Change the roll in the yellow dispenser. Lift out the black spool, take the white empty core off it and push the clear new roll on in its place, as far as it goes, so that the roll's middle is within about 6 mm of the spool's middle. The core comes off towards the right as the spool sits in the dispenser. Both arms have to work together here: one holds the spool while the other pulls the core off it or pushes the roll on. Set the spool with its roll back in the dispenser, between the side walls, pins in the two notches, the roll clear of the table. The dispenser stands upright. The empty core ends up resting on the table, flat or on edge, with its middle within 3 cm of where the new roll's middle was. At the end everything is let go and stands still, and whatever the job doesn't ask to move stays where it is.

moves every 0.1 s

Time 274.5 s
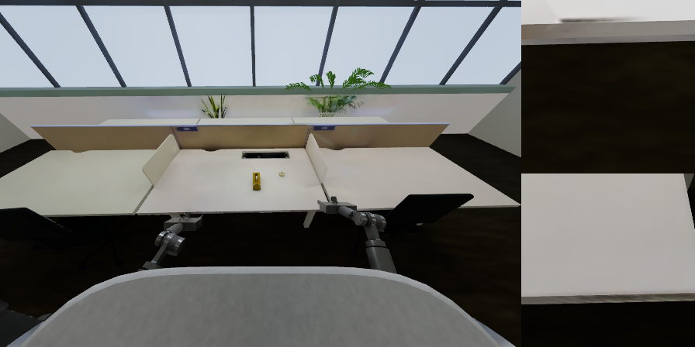C543 R605699396499566576600502500094e610660257 L392714378499568573600501501094e388663240 E500543

R494500498500498499500 L504499498501502500500
R490497497501495498500 L509498495502505499500
R477497492502489497500 L519495489506510498500
R466496487503485496500 L526492484508515498500
R455497482504481495500 L535491477510519497500
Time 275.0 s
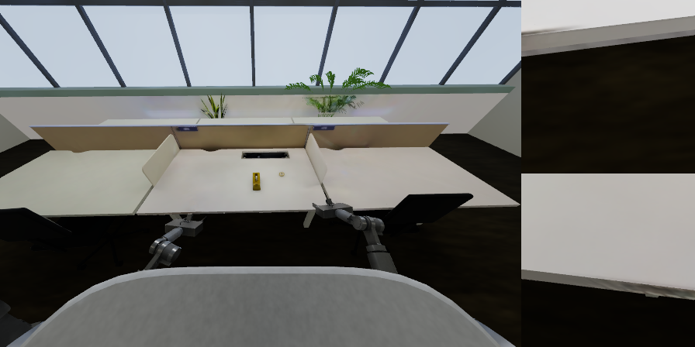C543 R593699391488564576598498518094e613661253 L402711373515560579599498483094e378661233 E500543

R449497480504478494500 L540489475512522496500
R447497479504477494500 L543489473512524496500
R447496479505477495500 L542488473513524496500
R447496479505477495500 L542488473513524496500
R447496479504477494500 L542488473512524497500
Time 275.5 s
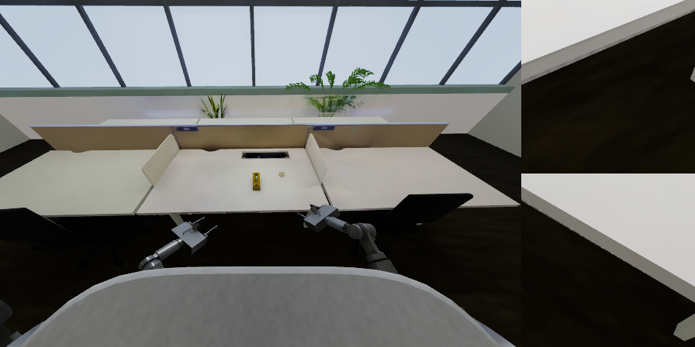C543 R564698379462560570582486556094e621660250 L426703359553538575582500442094e351651231 E500543

R447496479504477494500 L542487473513524497500
R446496479505477494500 L542486474513524496500
R446496479505477494500 L542486474513524496500
R446496479504476494500 L542486475514524496500
R446496480504476494500 L543486475514524496500
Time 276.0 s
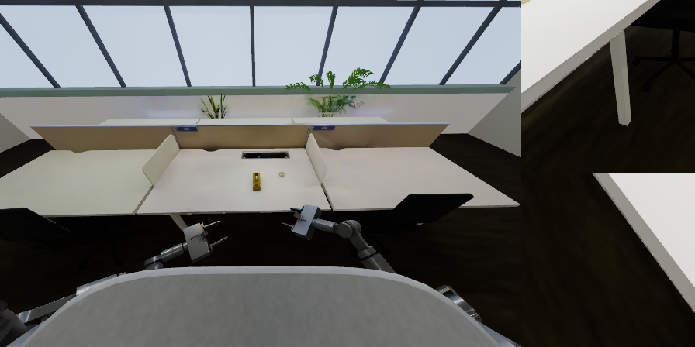C543 R538697368443560555552475581094e624658257 L447697347582519555553511416094e338642250 E500543

R446496480505477495500 L543485475513524496500
R446496479505477495500 L542485475513524496500
R448496479504478494500 L542486475513523496500e524505534
R454496482504480495500 L537487479511520497500e526509524
R459496485504482496500 L532490481510518497500
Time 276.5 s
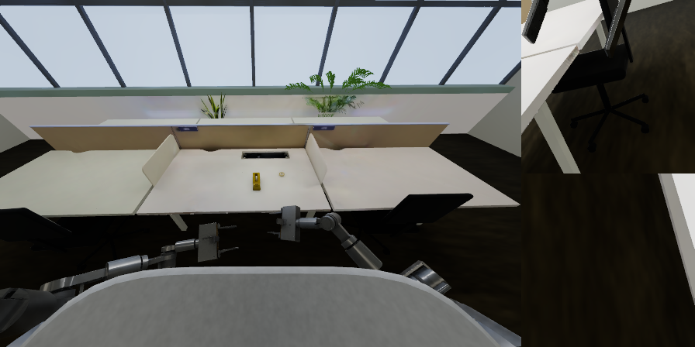C543 R512696356430563534513465593094e618656270 L469690334598504519517529406094e347643270 E500543

R469497489503487497500 L524492486508513498500
R476497491502490497500 L519494488506510498500
R484499494502493498500 L513496491504508499500e516508502
R488498497502494499500 L510497494503506499500e515510496
R494498498501497499500 L505499496502502500500
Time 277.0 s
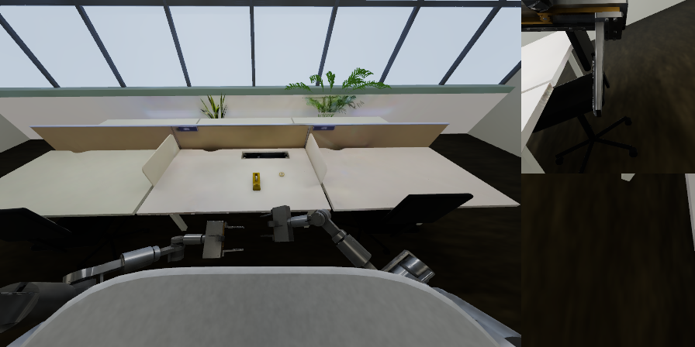C543 R500696352427565523496462592094e612655277 L477686330600499502502539408094e355645277 E500543

R498498500 L502501497
L500502498
L500501499
L500501499
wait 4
B505500501
B510500501
B515500501
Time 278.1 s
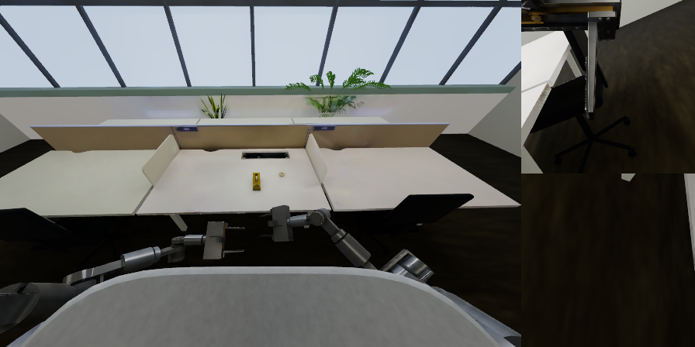C543 R499696352428565523495462592094e612655279 L478686330600500501501539408094e356645277 E500543

B518500500
B519500500
B519500500
B519500500
B519501500
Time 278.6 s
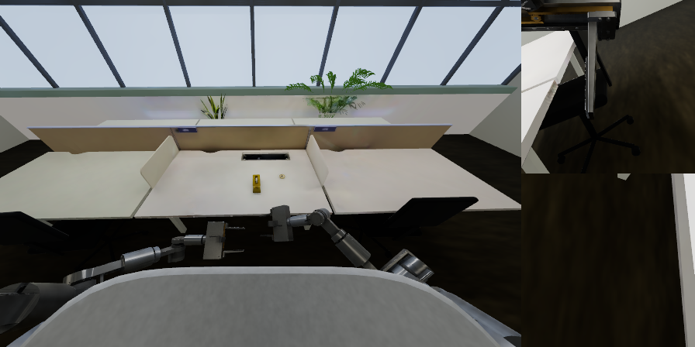C543 R500694349428565524496462592094e612653274 L479684326600500500500539408094e356643275 E500543

B519501500
B519500500
B519501500
B519501500
B519501500
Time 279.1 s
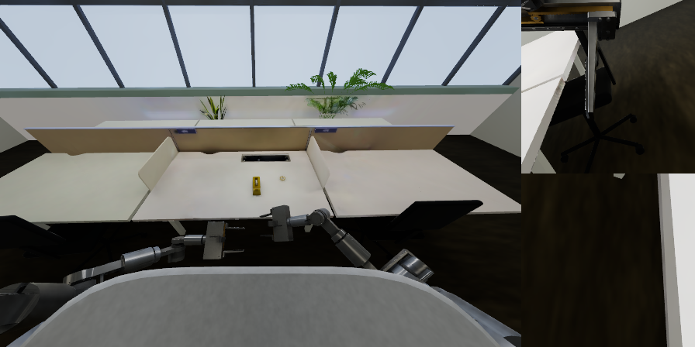C542 R502690348428565523495462592094e615649274 L481680325600500501501539408094e358640272 E500543

B519501500
B518501500
B518501500
B518501500
B519501500
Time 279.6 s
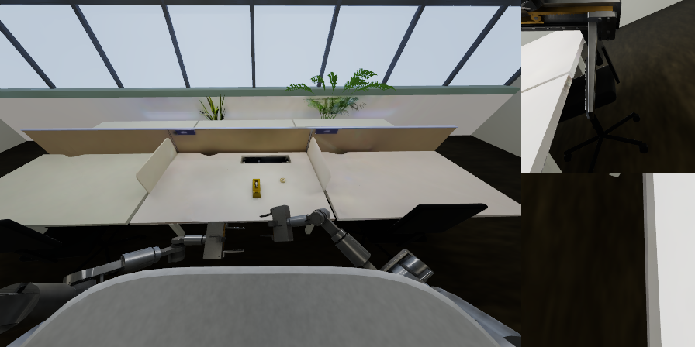C543 R499692350428565524496462592094e611651275 L478682327600500500500539408094e355642276 E500543

B519501500
B519501500
B519501500
B519501500
B519501500
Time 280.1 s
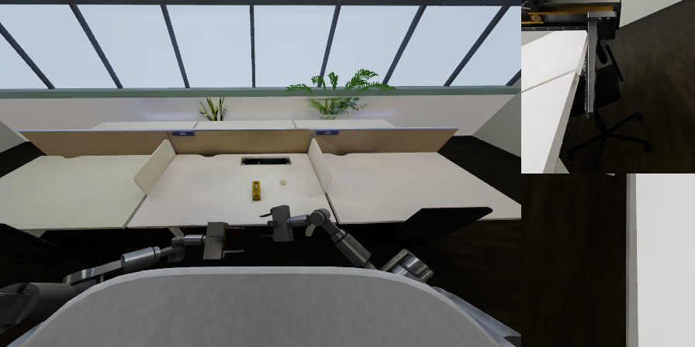C542 R500696352428565524496462592094e612655277 L478687329600500500500539408094e355646278 E500543

B519501500
B519501500
B519501500
B519501500
B519501500
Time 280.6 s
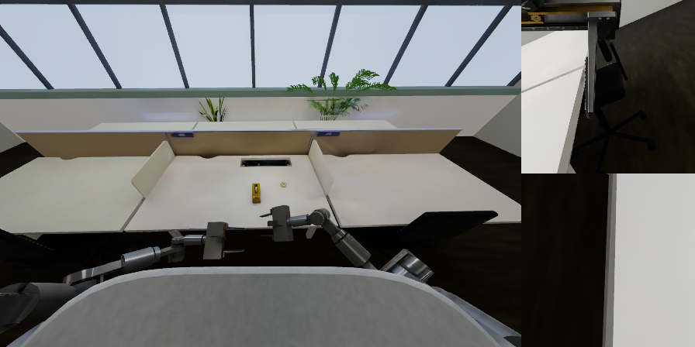C543 R505694354428565524496462592094e617653279 L484684331600500500500539408094e361643279 E500543

B519501500
B518501500
B518501500
B518501500
B519501500
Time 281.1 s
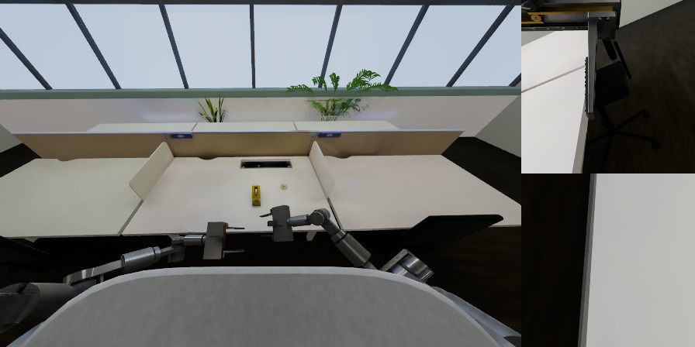C542 R502693349427565523495462592094e614652276 L480684327600500502502539408094e358643273 E500543

B519502500
B519502500
B519502500
B519501500
B519501500
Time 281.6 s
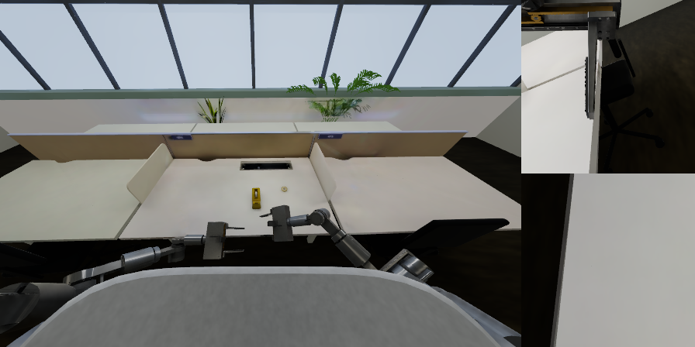C542 R501691354428565524496462592094e613650280 L480682332600500500500539408094e357641280 E500543

B519501500
B519501500
B519501500
B519501500
B519501500
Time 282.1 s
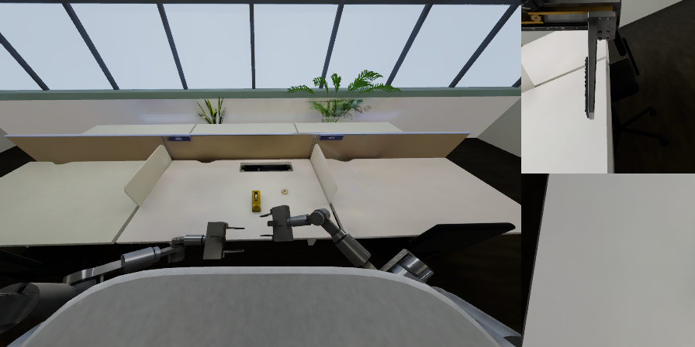C543 R499694351428565523496462592094e612653277 L478684328600500501501539408094e355644276 E500543

B519501500
B518501500
B518501500
B518501500
B519501500
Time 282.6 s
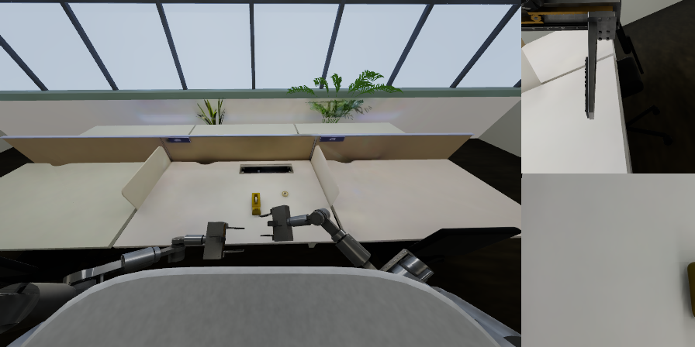C543 R497694355428565523495462592094e609653281 L475684332600500501501539408094e353643279 E500543

B519501500
B519501500
B519502500
B519502500
B519502500
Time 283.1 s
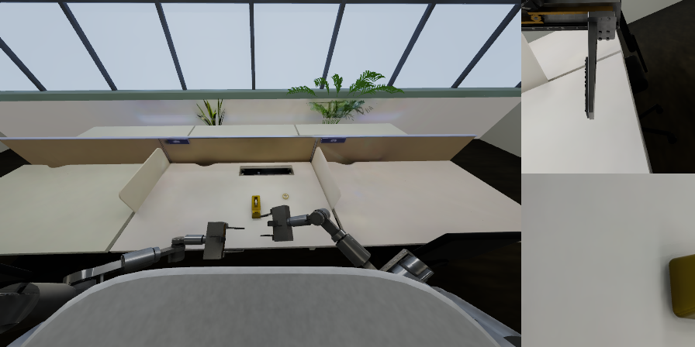C543 R501694352428565524496462592094e613653278 L479685330600500501501539408094e356644278 E500543

B519501500
B519501500
B519501500
B519501500
B519501500
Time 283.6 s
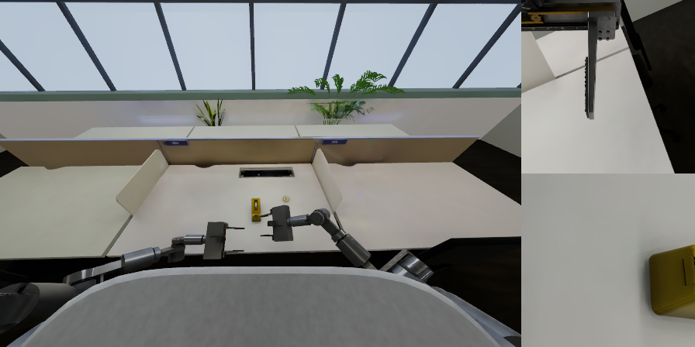C543 R501692351427565523495462592094e614651277 L480683328600500502502539408094e358642274 E500543

B519501500
B518501500
B518501500
B518501500
B519501500
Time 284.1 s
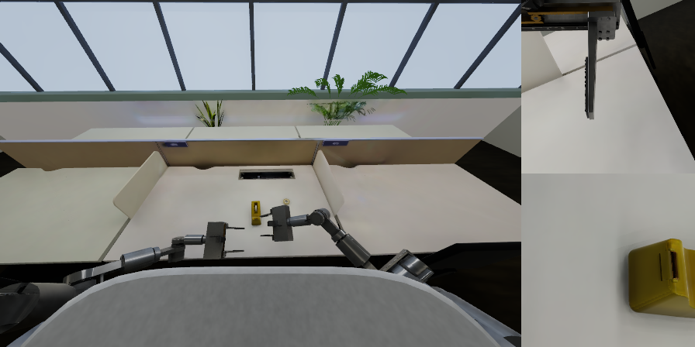C542 R502691351427565523495462592094e615650278 L481682328600500502502539408094e358641275 E500543

B519501500
B519501500
B519501500
B519501500
B519502500
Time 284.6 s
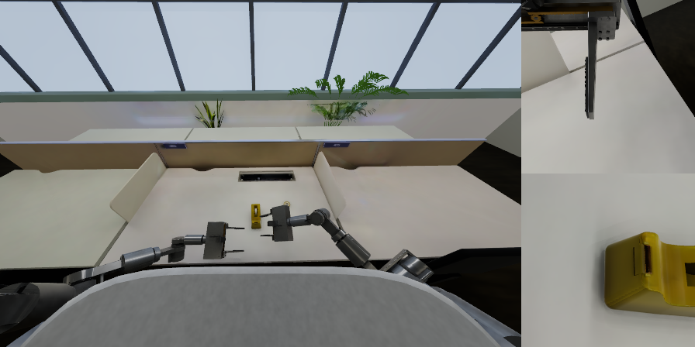C543 R503695351428565523496462592094e615654277 L481685328600500501501539408094e359644276 E500543

B519502500
B519502500
B519501500
B519501500
B519501500
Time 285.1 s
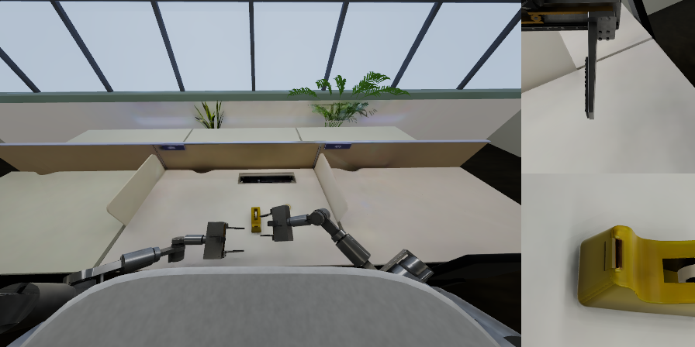C543 R502694351427565523495462592094e615653278 L481684329600500502502539408094e358643275 E500543

B519501500
B519501500
B518501500
B518501500
B518501500
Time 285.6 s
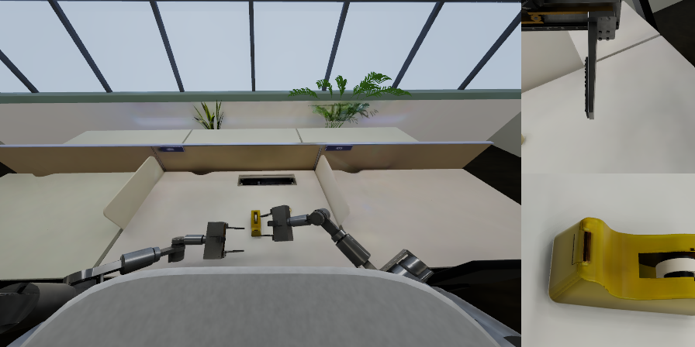C542 R498696354428565524496462592094e610655279 L476687332600500500500539408094e354646280 E500543

B519501500
B519501500
B519501500
B519501500
B519501500
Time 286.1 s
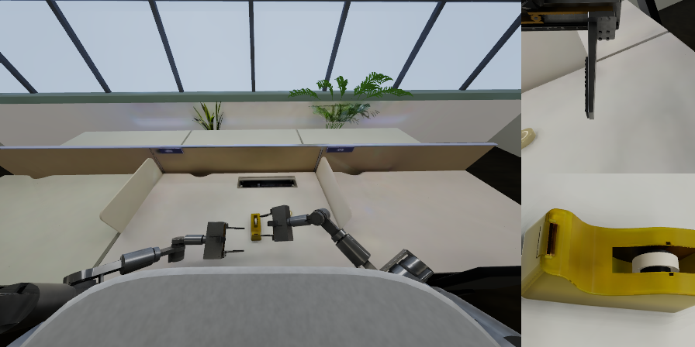C543 R502694347428565525497462592094e612653271 L480684325600500499499539408094e356643274 E500543

B519501500
B519502500
B519502500
B519502500
B514501500
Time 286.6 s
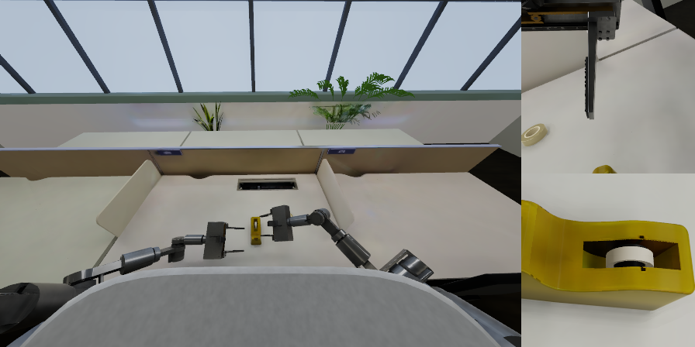C542 R502696352428565523495462592094e615655278 L481686329600500501501539408094e358645276 E500543

B509501500
hold
hold
hold
hold
R497504503500500500460
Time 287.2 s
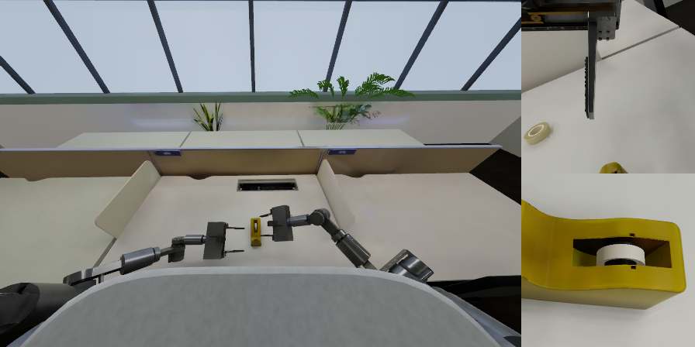C543 R500696354428565523495462592085e612655280 L479686331600500501501539408094e357645278 E500543

R493509505500500500460
R486518509500500500467
R481525513500500500484
R481523512500500500493
R483519511
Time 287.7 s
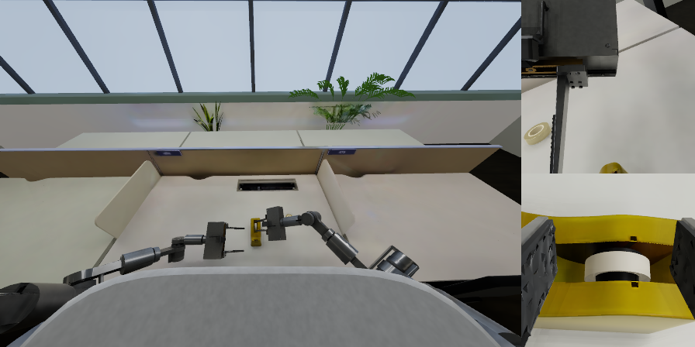C543 R493706359428565523495462592045e604654283 L479686331600500501501539408094e357645278 E500543

R488513507
R492507504
R496503502
hold
hold
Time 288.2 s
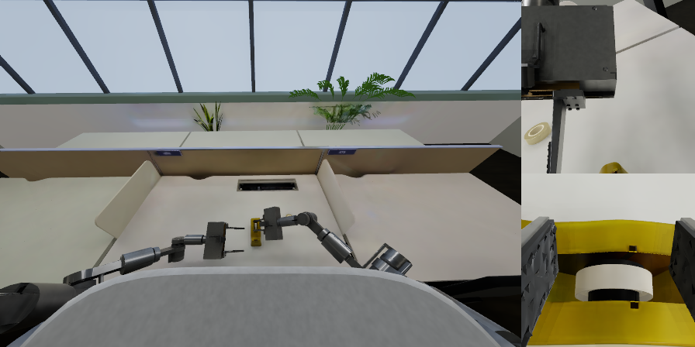C543 R490709361428565523495462592044e600654284 L479686331600500501501539408094e357645278 E500543

hold
R500504502
R500508504
R499509504
R499508504
R499504502
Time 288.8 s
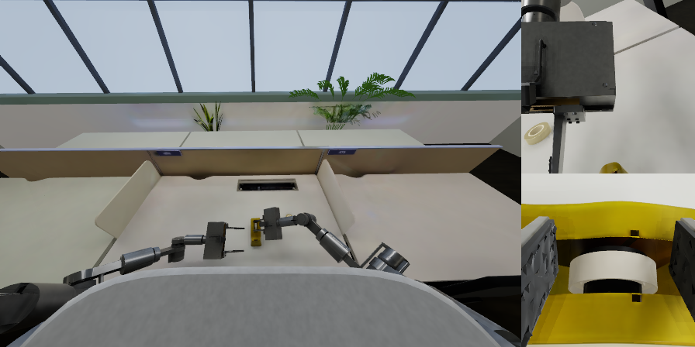C543 R490713363428565523495462592044e598654284 L479686331600500501501539408094e357645278 E500543

hold
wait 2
R500501500
R500502501
R500503502
R500503501
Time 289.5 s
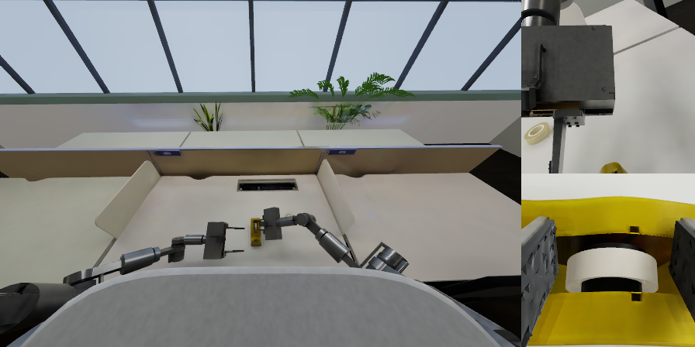C543 R490714363428565523495462592044e598653285 L479686331600500501501539408094e357645278 E500543

hold
hold
hold
hold
R500500500500500500460
R500500500500500500460
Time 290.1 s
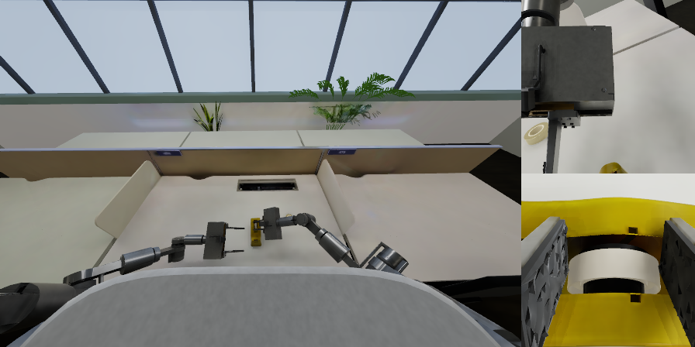C543 R490714363428565523495462592036e598653285 L479686331600500501501539408094e357645278 E500543

R500500500500500500465
R500500500500500500465
R500500500500500500465
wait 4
R500493500e500492501 L500493499e501493501
R500486500e500485501 L500486500e501486501
R500482500e499482501 L500482500e501483501
R500482500e499483501 L500482500e501483501
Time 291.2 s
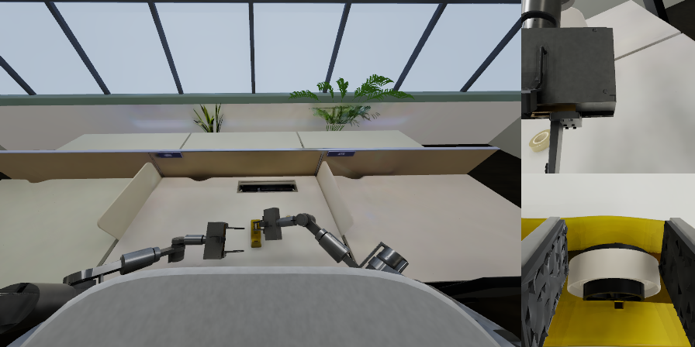C543 R489712359428565522494462592036e598651282 L479683327600500502502539408094e357643273 E500543

R500482500e499482501 L500482500e501483501
R500486501e499486501 L500487500e501487501
R500493500e499493501 L500494500e501494501
Re499497501 Le502498501
Re499497501 Le502498501
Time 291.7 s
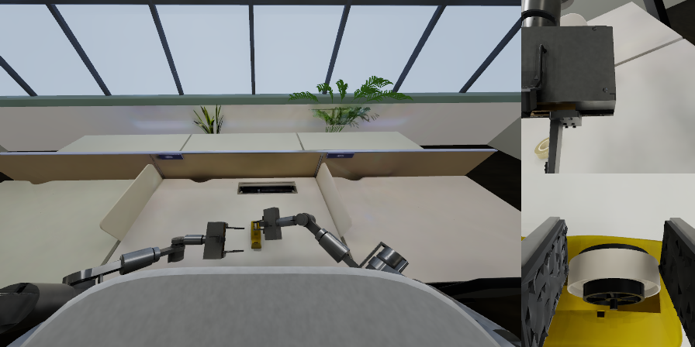C542 R490710359428565523494461592036e598650282 L479682328600500502502539408094e357641274 E500543

Re498497501 Le503499500
Re498497501 Le503499500
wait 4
R500492500 L503503500500500500460
R500486500 L506506500500500500460
R506479487 L513513501500500499460
R513475473500501500490 L519519501500500499475e532516496
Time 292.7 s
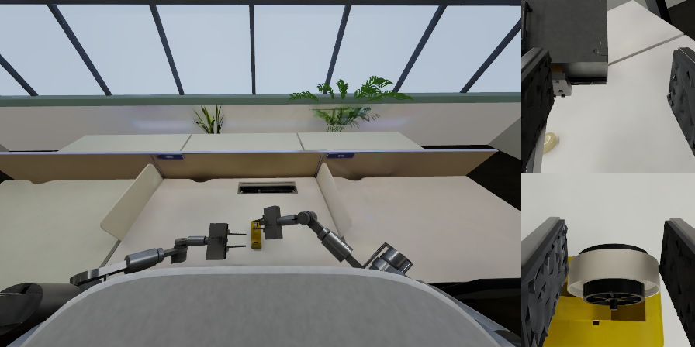C542 R491702356427565523495462592036e602651280 L482687328600500502502539408041e362644275 E500543

R521478459 L524518501500500500489e535516496
R525479450500502499490 L525516501
R524482453500503499490 L525509500
R521485458 L526503500
R516487466500501500490 L523501500e522506499
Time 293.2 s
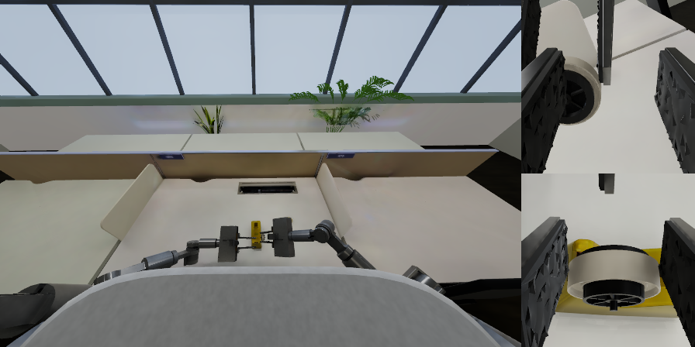C542 R501692333428565525498462592036e617655264 L495693328600500502502539408035e375649275 E500543

R513490473 L520500500e520506497
R509493482500501500490 L514499500
R506496489 L508500499
R502498495 L504500500
hold
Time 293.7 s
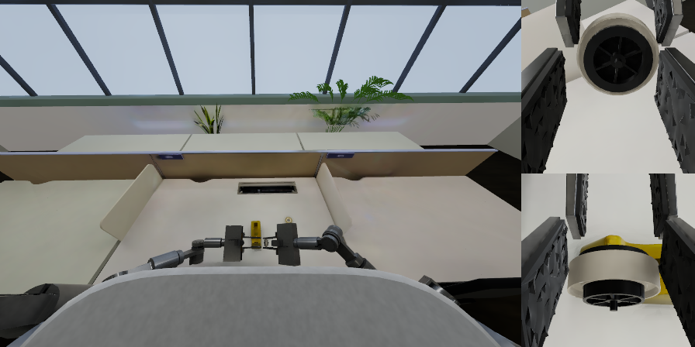C542 R505689326429565526499462592036e621656258 L500692328600500502502539408035e381650274 E500543

hold
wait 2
L504501499
L508503498
L509502499
L508500500
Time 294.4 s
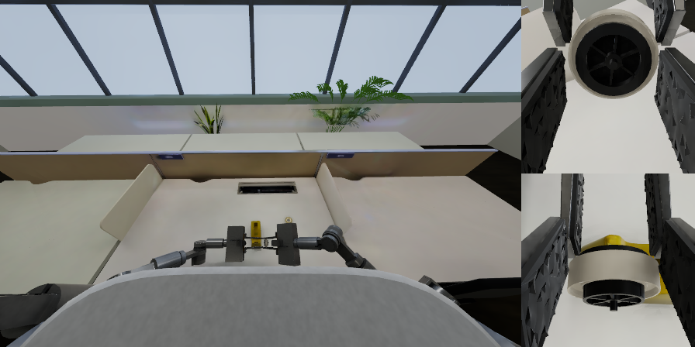C542 R505689326429565526499462592036e621656258 L503693328600500502502539408035e383651275 E500543

L504500500
hold
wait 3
L501499500
L503499499
L503499499
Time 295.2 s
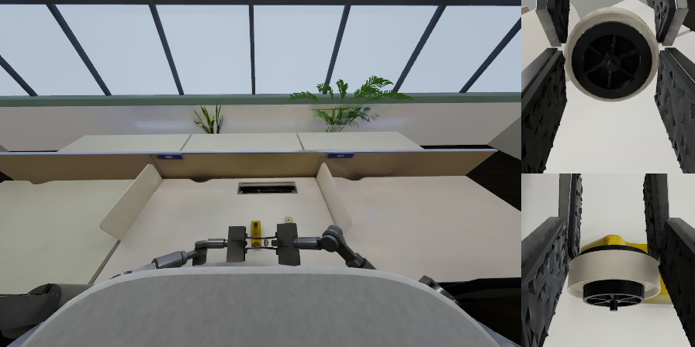C542 R505689326429565526499462592036e621656258 L504694328600500502502539408035e384651275 E500543

L502500500
L502500500
L503499500
L503499500
L502499500500500500495
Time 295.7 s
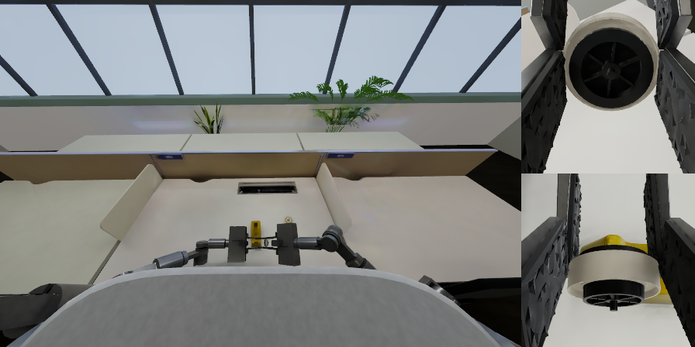C542 R505689326429565526499462592036e621656258 L505693328600500502502539408033e385651275 E500543

L501499500500501500495e505501497
L500500500500500500490e504501497
L500499500500500500495
L500500500500500500490
L500499500500500500495
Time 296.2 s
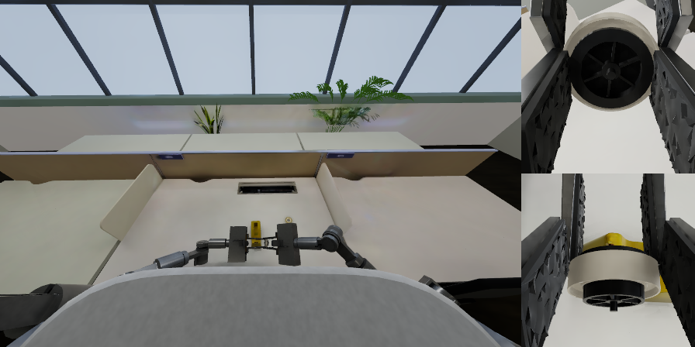C542 R505690326429565526499462592036e621656258 L506694328600500502502539408030e386651274 E500543

L500499500500500500495
L500500500500500500495
L500500500500500500505
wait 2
R504500500
R508500500
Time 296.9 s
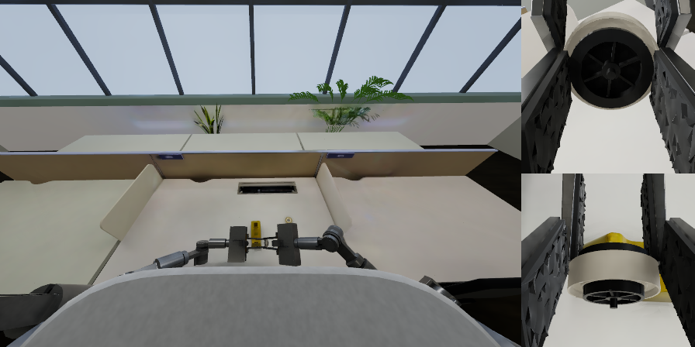C542 R506689326429565526499462593036e622656257 L506694328600500501501539408031e386651274 E500543

R510500500
R511500501
R515500501
R517499500
R529503506499504500490
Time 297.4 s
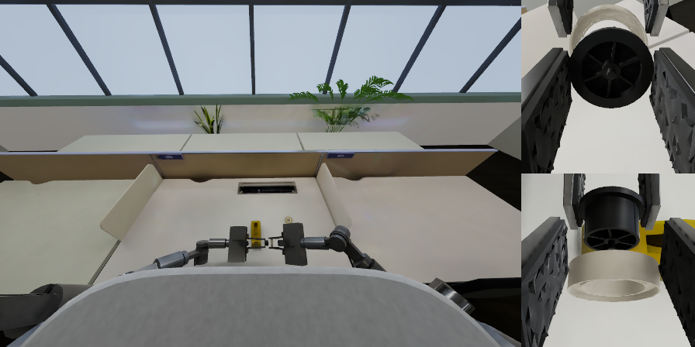C542 R513689327429565527500462593036e628655256 L506694328600500501501539408031e386651274 E500543

R539506512497507501490
R541515528493515503490
R538521542490522504490
R535523546490524505490
R534523547490524505490
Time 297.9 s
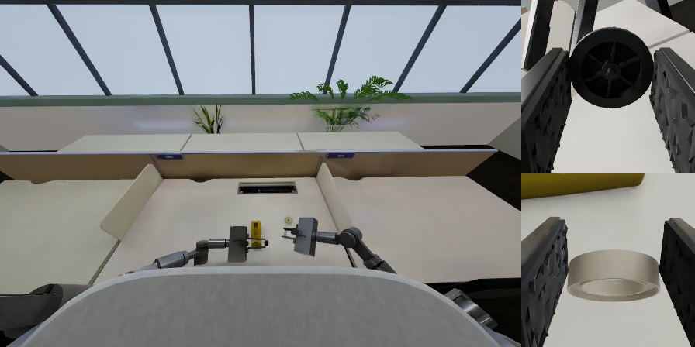C542 R534699345436566540534477591036e631654251 L506694328600500501501539408031e386651274 E500543

R534523546489524505490
R534522546490524505490
R530520542491522504490
R527518538491520504490
R521514530493515503490
